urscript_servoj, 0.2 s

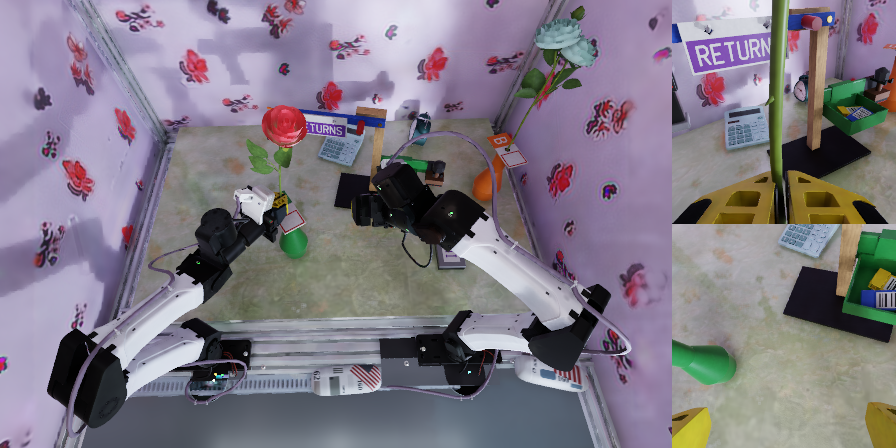R joints 48 68 76 -56 16 33, 248 -109 279, 64 28 -71, 21 -96 -19, 78. L joints -32 54 28 21 8 3, 291 106 252, 78 -62 -9, -63 -78 -5, 4. Camera -188 -22 942, 51 1 -86, -2 -100 -2
servoj([0.8297, 1.1783, 1.3234, -0.9768, 0.2846, 0.5741]) # right
rq_move(41) # right
servoj([-0.5576, 0.9441, 0.4868, 0.3714, 0.1409, 0.0540]) # left
rq_move(244) # left

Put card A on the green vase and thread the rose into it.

servoj([-0.5681, 0.9541, 0.4902, 0.3651, 0.1152, 0.0523]) # left
rq_move(255) # left
